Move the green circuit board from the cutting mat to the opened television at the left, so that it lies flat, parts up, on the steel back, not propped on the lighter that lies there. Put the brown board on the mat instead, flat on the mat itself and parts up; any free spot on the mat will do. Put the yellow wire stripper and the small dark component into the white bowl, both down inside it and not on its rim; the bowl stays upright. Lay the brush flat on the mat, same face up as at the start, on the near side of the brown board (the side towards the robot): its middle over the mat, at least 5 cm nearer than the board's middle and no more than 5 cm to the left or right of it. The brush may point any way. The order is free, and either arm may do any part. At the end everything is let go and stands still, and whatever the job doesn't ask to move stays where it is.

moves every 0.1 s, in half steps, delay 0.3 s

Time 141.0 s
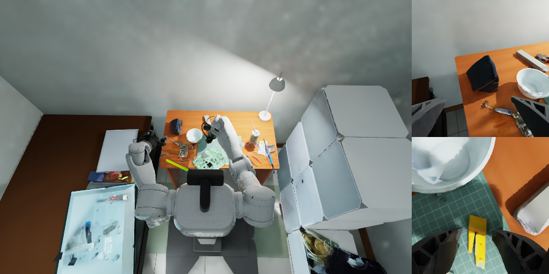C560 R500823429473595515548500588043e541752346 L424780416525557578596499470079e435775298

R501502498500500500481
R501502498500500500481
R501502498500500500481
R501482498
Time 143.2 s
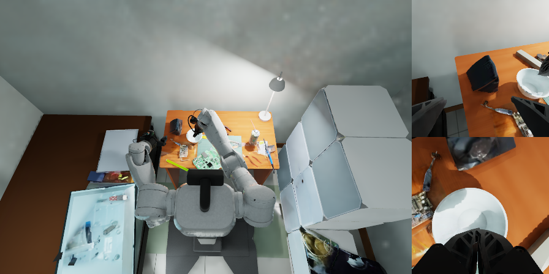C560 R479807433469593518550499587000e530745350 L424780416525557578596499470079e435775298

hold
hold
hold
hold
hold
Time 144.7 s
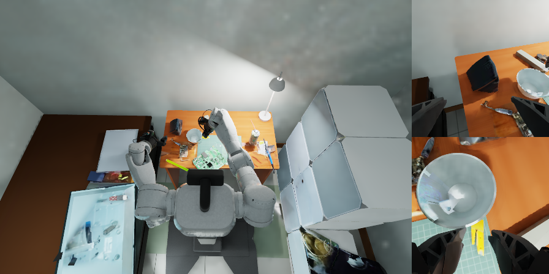C560 R492813434463592512530499595033e538744352 L424780416525557578596499470079e435775298

hold
hold
hold
R502504501
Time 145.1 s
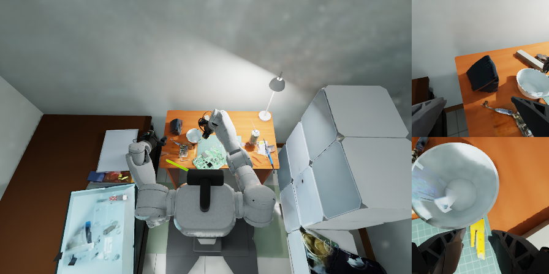C560 R491816434463592512530499595033e537743353 L424780416525557578596499470079e435775298

R503510500
R501512498499502502500
R501512498
R503512497
R503512497
R501508498
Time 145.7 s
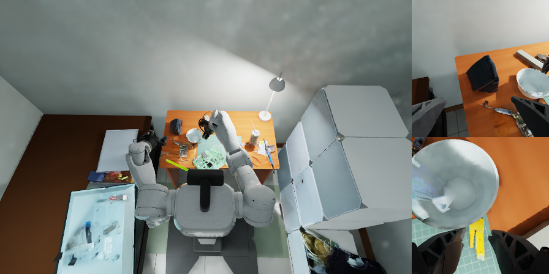C560 R491818434462592512531500595033e537743353 L424780416525557578596499470079e435775298

R501510496500502500500
R501512498
R505516497
R504514495
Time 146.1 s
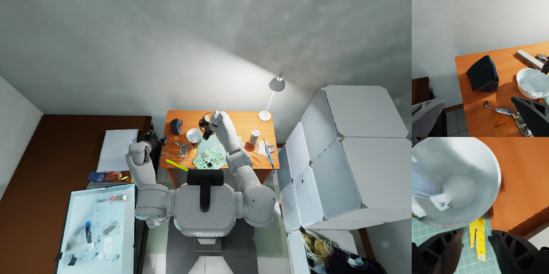C560 R491819434462592513531499595033e536743353 L424780416525557578596499470079e435775298

R501512498
R501514498
R500510500
R500508500
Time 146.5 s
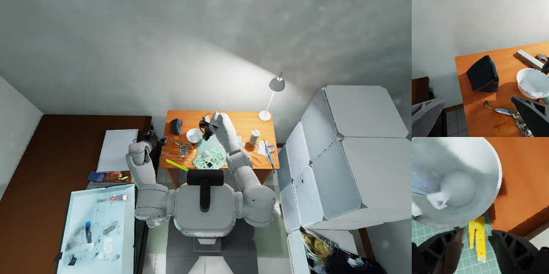C560 R492822434462592513531499595033e536744352 L424780416525557578596499470079e435775298

R500508500
R500510500
R501512498
R500500500
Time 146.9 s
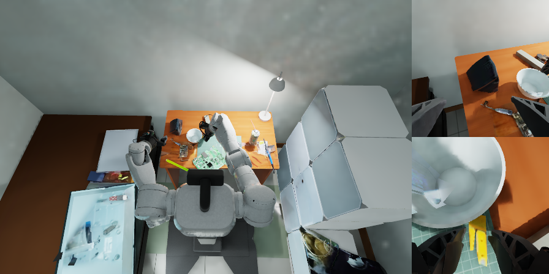C560 R492823434462592513531499595033e535742353 L424780416525557578596499470079e435775298

R500500500500500500500
hold
hold
R503502500500500500467
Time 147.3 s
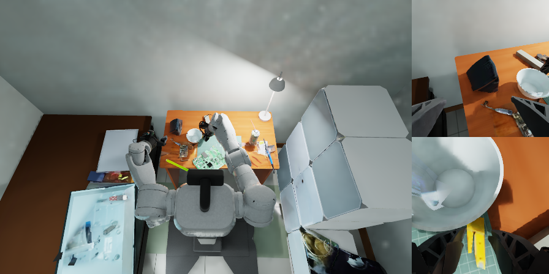C560 R491823435462591514532499595033e535741354 L424780416525557578596499470079e435775298

R503502500500500500467
R503502500500500500481
R503502500500500500481
R503502500500500500481
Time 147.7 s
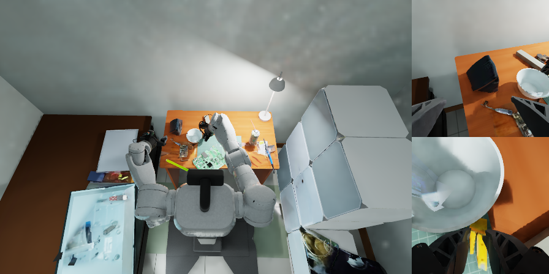C560 R491823435462591514531499595020e535742353 L424780416525557578596499470079e435775298

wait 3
R512490495
R522478489
R529454487501506498490
R531432484500512497490
R498422493501514498490
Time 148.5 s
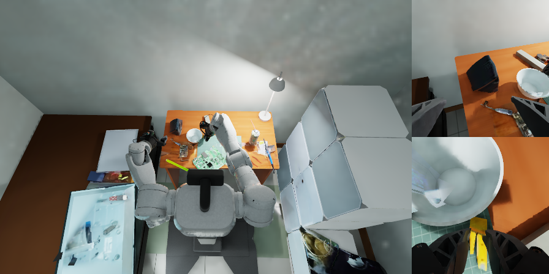C560 R494821434462591513532500595020e538745351 L424780416525557578596499470079e435775298

R465418502500516497490
R419446503501512498490
R393472507503508500490
R393504497497506500490
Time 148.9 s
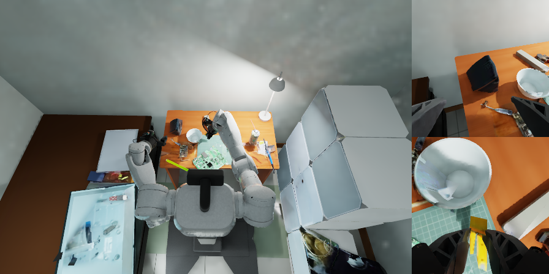C560 R496808431466593515543501590020e541750348 L424780416525557578596499470079e435775298

R406514500498506499490
R440536500
R468552497
R493550496
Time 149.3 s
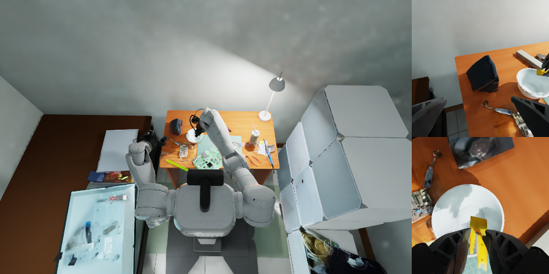C560 R477807433469593519549499587020e530746350 L424780416525557578596499470079e435775298

R493534496
R493510499
R493498499
R493494502
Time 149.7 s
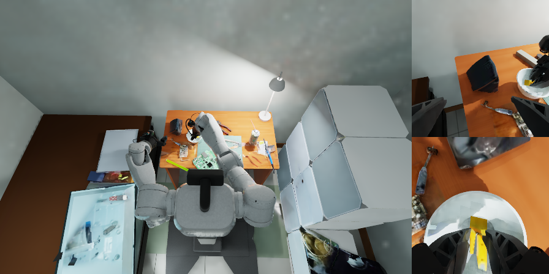C560 R474817432468593518549500587020e524742350 L424780416525557578596499470079e435775298

R494496501
R493494502
R493494502
R496496502
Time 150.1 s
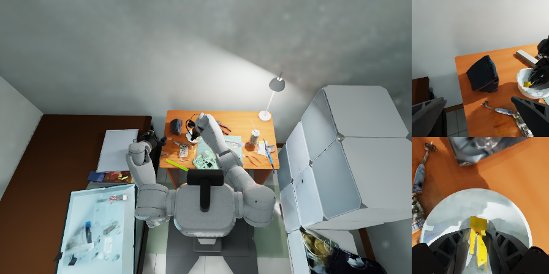C560 R474818432468593518549500587020e524741351 L424780416525557578596499470079e435775298

hold
hold
hold
R498498499500500500514
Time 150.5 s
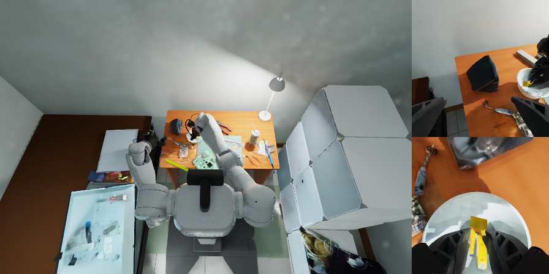C560 R473817432468593518549500587020e524741351 L424780416525557578596499470079e435775298

R498500499500500500513
R500500500500500500510
hold
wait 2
R504480498
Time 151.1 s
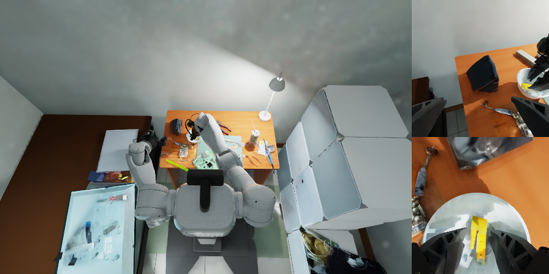C560 R473817432468593518549500587031e524742350 L424780416525557578596499470079e435775298

R507458495
R541438485502502501500 L505516507493506502488
R571428473503502503500 L510534513488510505488
R603454463506504502500 L518566528477520509462e466490550
R618478455504506501500 L528590539469528513468e456480572
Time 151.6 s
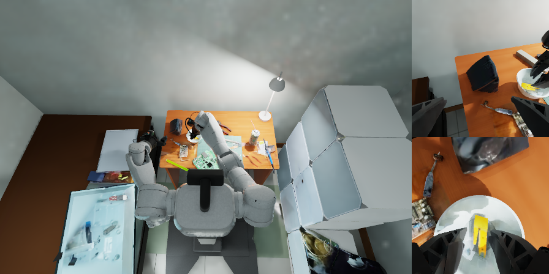C560 R475808430467593517550502587031e530747348 L425781416526559577595499469074e433775300

R627492447502506501500 L530600545466532516472
R626490448503506503500 L528606544465532520488
R626488448503506503500 L525596539471528520494
R624488447503506503500 L524582533475526518500
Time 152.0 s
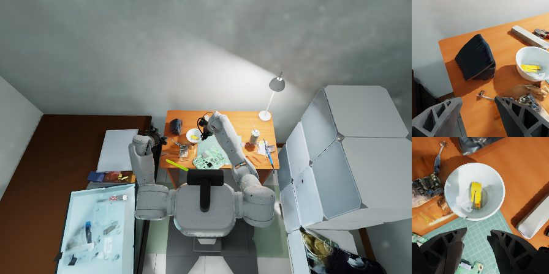C560 R497801421465592520552501585031e550758339 L429798423532575558588499453032e426771311

R625486450503506503500 L515558523483518512500
R624486447503506503500e601492431 L510536516488510508500
R627486447502506501500e600484427 L502518507495504506500
R631488448503506500500 L503504503
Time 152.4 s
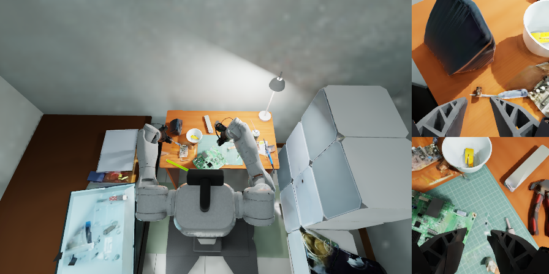C560 R522797411463590524555501583031e570762326 L434815429530588538578500438027e421765325

R616488453502506501500
R605490455502506501500e565472431
R574492467e556468451
R558498477500504497500
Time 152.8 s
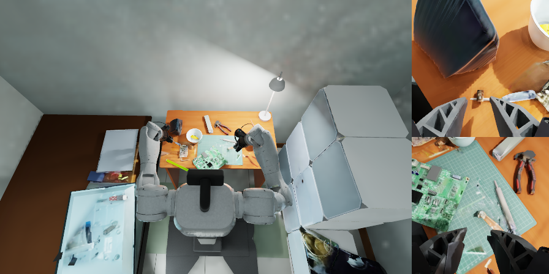C560 R546794401462589527558500581031e586760313 L434817430528589535577500437027e422764329

R525500489
R508500496
hold
hold
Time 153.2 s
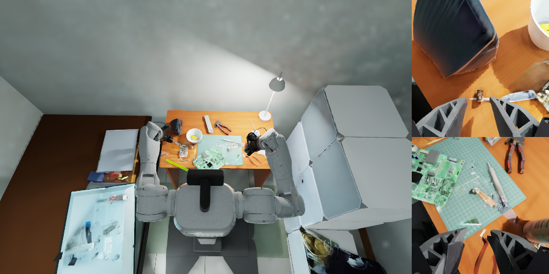C560 R557793396462588528560500580031e594756305 L434817430528589535577500437027e422764329

L502504501
L503510503
L503512503498498499500
L502510504
L501508506
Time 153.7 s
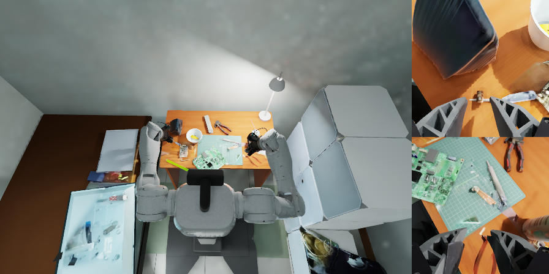C560 R557793396462588528560500580031e594756305 L434818430528589535577501436027e422764329

L502508504501498498500
L500510503
L500512500
L498508499
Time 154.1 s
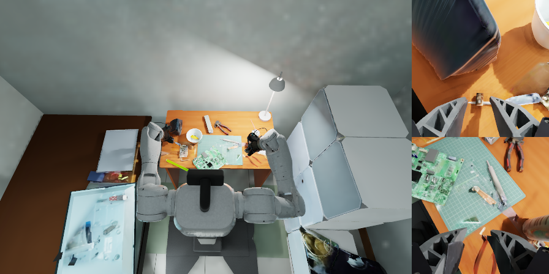C560 R557793396462588528560500580031e594756304 L435820431528589536578500437027e423764329

L498508499
L498508499
L498510499
L498510499
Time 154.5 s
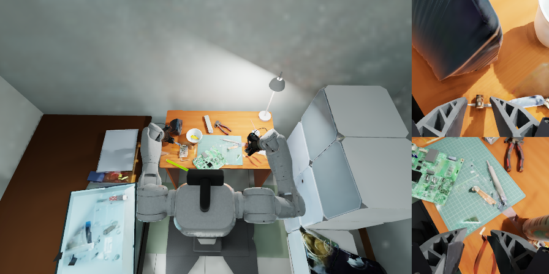C560 R557793396462588528560500580031e594756304 L435822431528589536578501437027e424764329

L498512499
L500512500
L500500500500500500500
L500500500
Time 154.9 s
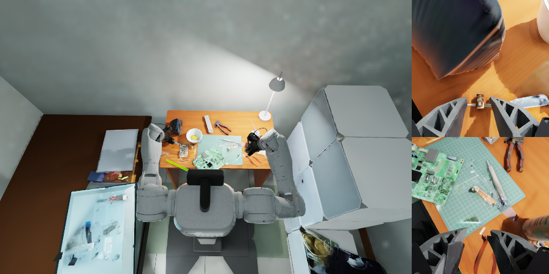C560 R557793396462588528560500580031e594756304 L435823432529589536578501437027e424764329

hold
hold
L498500499500500500474
L498500499500500500474
L498500499500500500488
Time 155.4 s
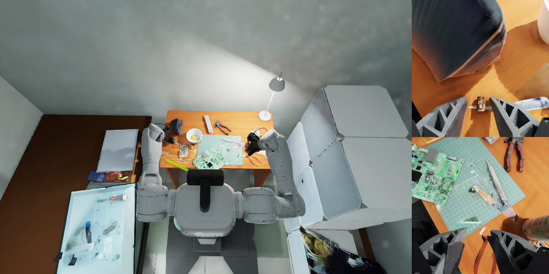C560 R557793396462588528560500580031e594756304 L435823432529589537578501437027e425764329

L498500499500500500493
L498500499500500500493
L498500499500500500493
L498480496
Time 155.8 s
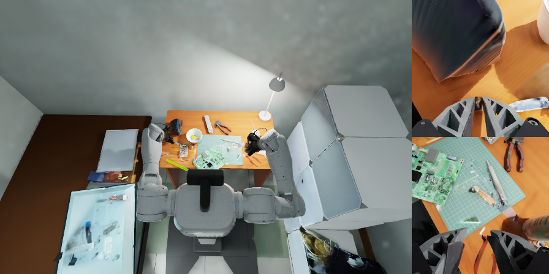C560 R557793396462588528560500580031e594756304 L435823432529589537578501437008e424764329

L498462493
L526430490502502501493
L554412482499506502493
L590424494500510503493
L607446508499510504493
L626472521497514503493
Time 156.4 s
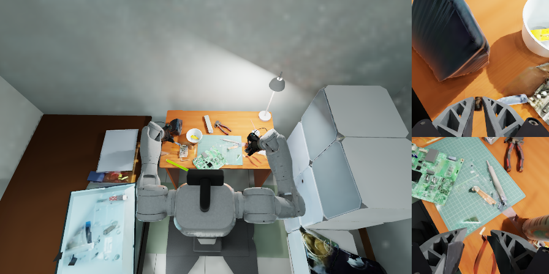C560 R557793396462588528560500580031e594756304 L440811428530589534577499436008e423764329

L623486534499514502493
L610506534496510502493
L595516529497508503493
L562542520
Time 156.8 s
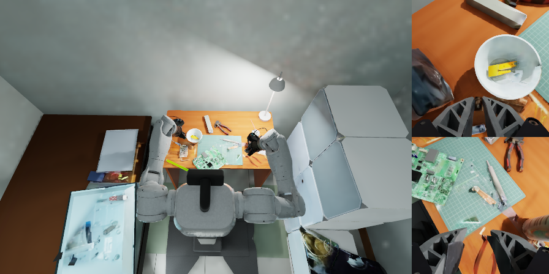C560 R557793396462588528560500580031e594756304 L463805432530591530572500430008e429762335

L532562511
L510558503
L508542499
L504520501e523502498
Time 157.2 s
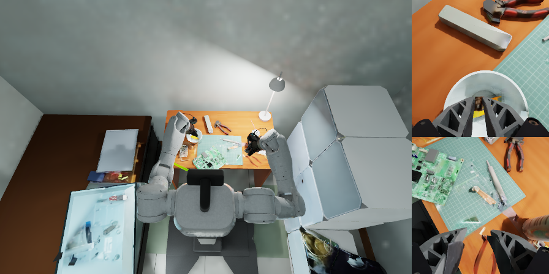C560 R557793396462588528560500580031e594756304 L476813437529591529569501428008e440760341

L504506498e517502498
L507498501
L503498503
L503498503
